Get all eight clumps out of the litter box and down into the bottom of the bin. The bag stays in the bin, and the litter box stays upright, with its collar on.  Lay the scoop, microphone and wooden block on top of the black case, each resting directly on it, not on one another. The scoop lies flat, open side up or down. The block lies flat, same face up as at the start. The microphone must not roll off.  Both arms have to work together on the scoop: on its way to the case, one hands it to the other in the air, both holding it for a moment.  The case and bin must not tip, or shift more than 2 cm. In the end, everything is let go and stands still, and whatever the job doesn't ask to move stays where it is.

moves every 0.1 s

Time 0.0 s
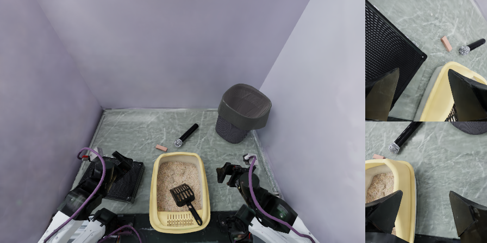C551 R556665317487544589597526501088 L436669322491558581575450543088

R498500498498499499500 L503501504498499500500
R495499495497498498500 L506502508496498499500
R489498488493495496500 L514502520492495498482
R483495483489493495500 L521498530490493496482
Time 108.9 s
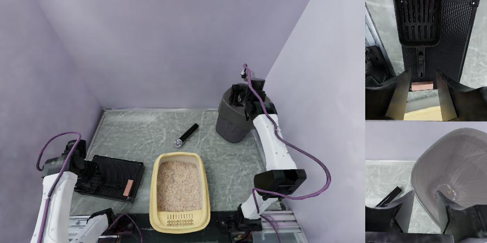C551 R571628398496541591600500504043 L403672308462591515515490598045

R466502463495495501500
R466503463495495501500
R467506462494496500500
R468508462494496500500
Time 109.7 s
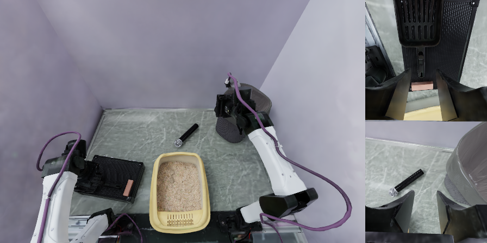C551 R548628377481546587598502520044 L403672308462591515515490598045

R471516462493497499510
R474517465493498499507
R475520467493498499506
R476524468493498499506
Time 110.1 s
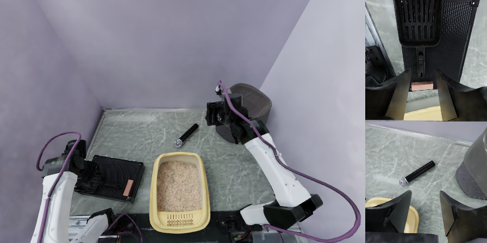C551 R538631367476550583596503526056 L403672308462591515515490598045

R477527468493498499500
R476527469494497499500
R476527470495497499500
R477526472495497500500
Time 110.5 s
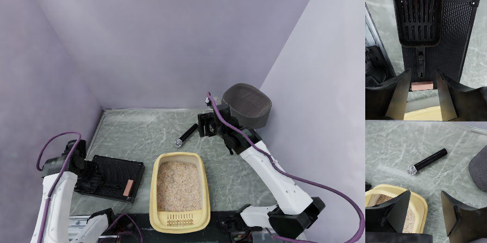C551 R529640357470556577594504533058 L403672308462591515515490598045

R475524473496498500500
R475522475497498501500
R474522475498498501500
R475523475498498501500
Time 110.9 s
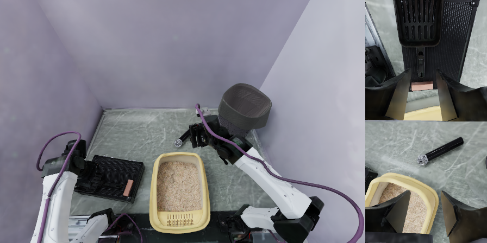C551 R520648348465560572592506539058 L403672308462591515515490598045

R475522475498498501500
R474522476498498501500
R474522476498498501500
R474523476498498501500
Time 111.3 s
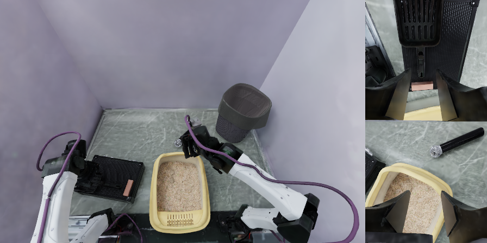C551 R511655339460563567589508545058 L403672308462591515515490598045

R475523477498498501500
R474523477498499501500
R473523477498499502500
R472524478498499501500
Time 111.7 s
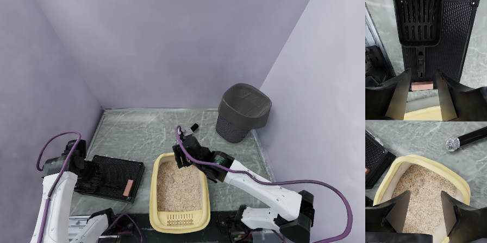C551 R502661330455563563585511551058 L403672308462591515515490598045

R472529479498499501500
R472533481497500500500
R475533483498500500500
R479537487499501501500
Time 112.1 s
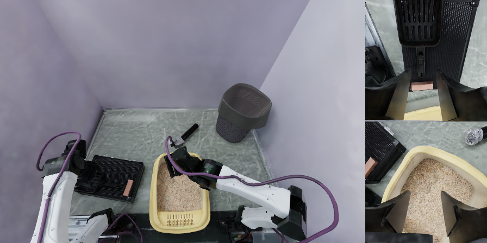C551 R493669322451565558583514555058 L403672308462591515515490598045

R482541491500502502500
R486538495501502502500
R489540500501503502500
R492541503502503502500
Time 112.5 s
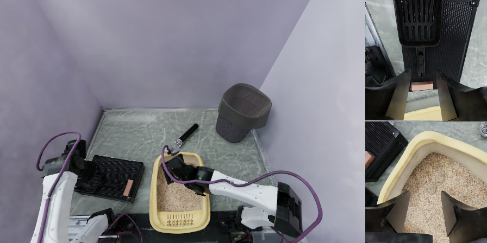C551 R489681319450565557582516555058 L403672308462591515515490598045

R495542504502503502500
R496545503502502501500
R496542503503502501500
R496538503503502501500
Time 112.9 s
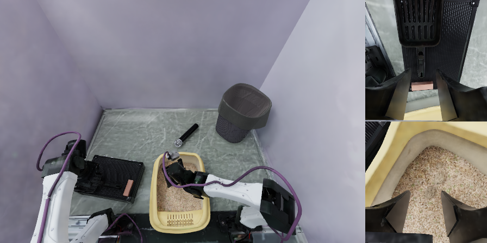C551 R489694320450566557582516555058 L403672308462591515515490598045

R497525503503502501500
R497520503503502501500
R499517503502502501500
R501521501
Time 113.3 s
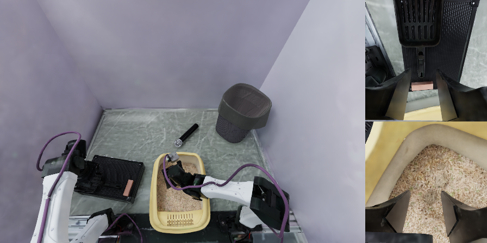C551 R488699320448564557582517555058 L403672308462591515515490598045

R504523500501502498500
R504519500501502497500
R504516500501502497500
R505514499500501497500
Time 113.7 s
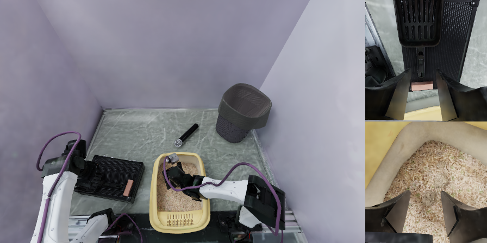C551 R488703320448564557582517555058 L403672308462591515515490598045

R507516498500501496500
R509518497499500495500
R509520496499500494500
R508517497499500494500
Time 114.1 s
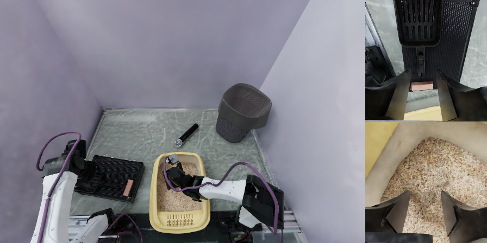C551 R489705320449565557582516555058 L403672308462591515515490598045

R507515497499500495500
R506512497499500496500
R506511498499500496500
R506511498499500496500
R506511498499500496500
R506511498500500496500
R506511498500500496500
R506510498500500496500
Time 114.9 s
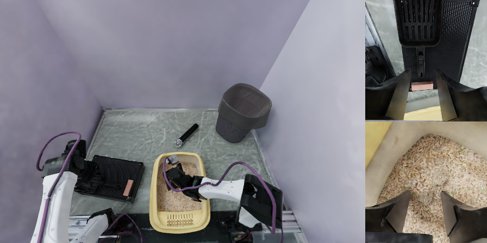C551 R489706320450566556582516555058 L403672308462591515515490598045

R505508498500500497500
R505507498
R505507498
R505507498
R505507498
R505507499
R504506499
R502504500
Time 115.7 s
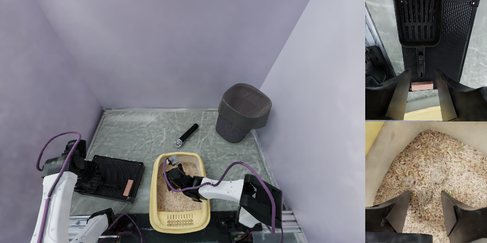C551 R490708319451567556582515555058 L403672308462591515515490598045

R502503500
R501503500
R501502500
R501502500
R501502500
R501502500
R501502500
R501502500
R502504500500500498494
R502505500500500498494
R502504500500500498460
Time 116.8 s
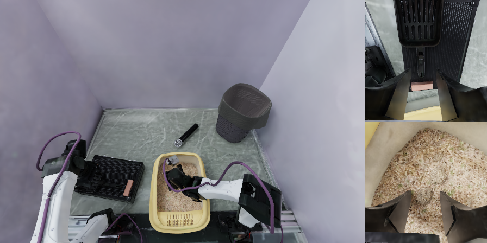C551 R490709319451567556582514555047 L403672308462591515515490598045

R502503500501500498460
R501501500501500499460
R501501500501500499472
R501501500501500499472
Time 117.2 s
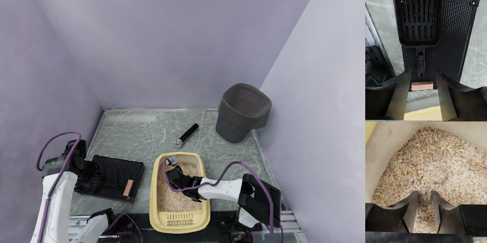C551 R490709319452568556582514555029 L403672308462591515515490598045

R501501501501500499472
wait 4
R501495500
R501489500
R501474500
R501458500
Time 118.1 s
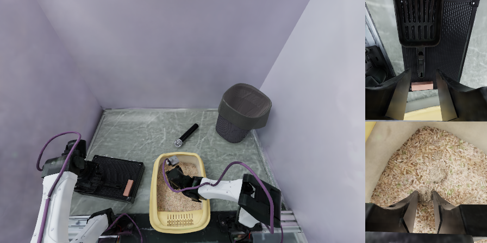C551 R491708319453569556583512555029 L403672308462591515515490598045

R499437501
R497422502501500503490
R501420502
R509426501500501499490
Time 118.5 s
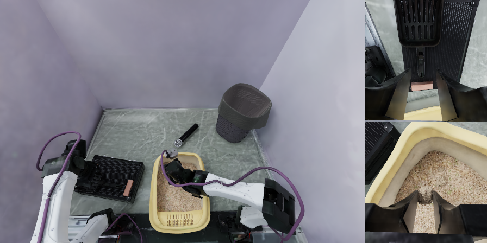C551 R488686320449564557582515555029 L403672308462591515515490598045

R521438506500503496490
R529445513500504495490
R541453524501507495490
R549456533503509496490
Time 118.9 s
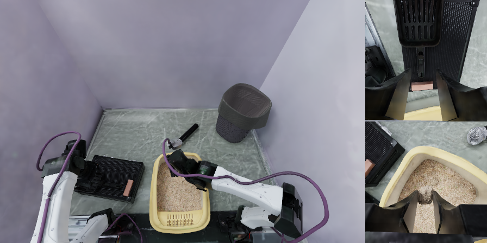C551 R493671326454565561585512552029 L403672308462591515515490598045

R548461532503508498490
R543463527504506499490
R535464523503504500490
R531464522504503501490
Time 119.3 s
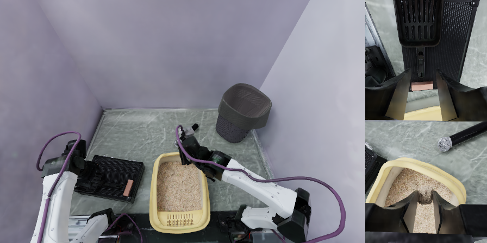C551 R506663336462563567590508543029 L403672308462591515515490598045

R530464523504503501490
R530464522504503501490
R530463522504503502490
R530462522504503502490
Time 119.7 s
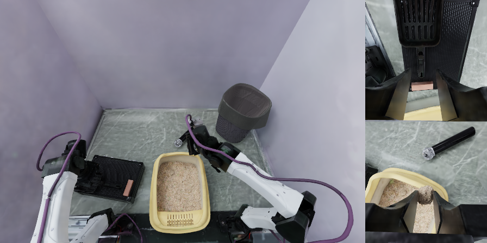C551 R516656345467561572593505537029 L403672308462591515515490598045

R530463522504503502490
R530464522504503502490
R529465522504503502490
R528469522504503501490
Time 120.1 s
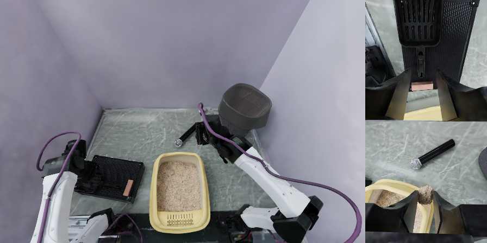C551 R526647354472557577595505531029 L403672308462591515515490598045

R527471523503502501490
R527472523503502500490
R527471523503502501490
R527470523504503501490
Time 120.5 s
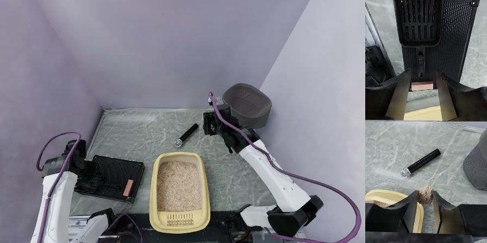C551 R535640363478555581597503525029 L403672308462591515515490598045

R527470523504503501490
R526470523504503501490
R527470523503503501490
R527470523503503501490
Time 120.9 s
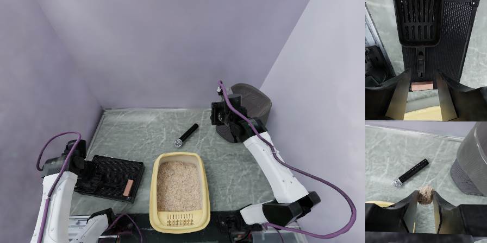C551 R544633372484551584598501518029 L403672308462591515515490598045

R527471522504503501490
R528473522504503501490
R529475522504503501490
R528476523504502501490
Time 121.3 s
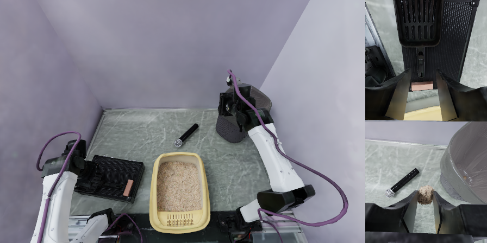C551 R554626381490548587599500511029 L403672308462591515515490598045

R529480524504503501490
R530483525504502501490
R529485524504502501490
R531487526504503501490
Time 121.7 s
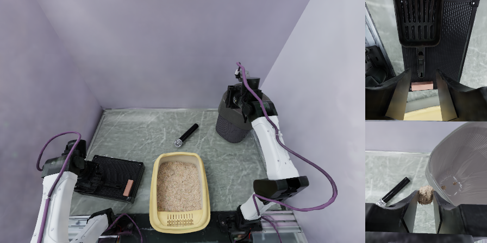C551 R564624390496546589600499505029 L403672308462591515515490598045

R530488526505503501490
R530488527505502502490
R531490528506503502490
R531488530508503502490
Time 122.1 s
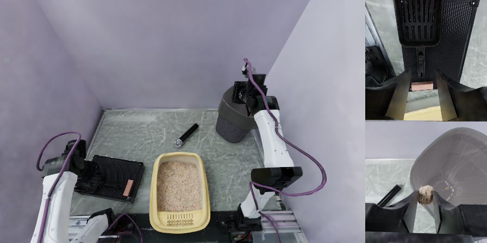C551 R575626400502545589600499499029 L403672308462591515515490598045

R530488529508503501490
R530489530509503501490
R530489531510503501490
R529491529510503501490
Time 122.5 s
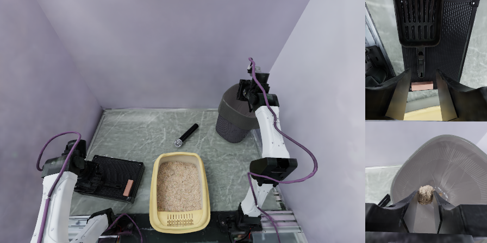C551 R585629409507543590600499492029 L403672308462591515515490598045

R527499527507503501490
R524505525505502501490
R519504519504501501490
R514511513501500501490
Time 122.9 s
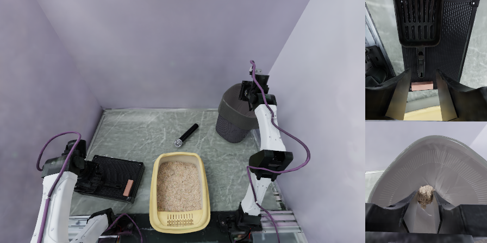C551 R592637415512545589599499488029 L403672308462591515515490598045

R510516508498500502490
R506518506497499502490
R505529504493499503490
R505537502490499503490
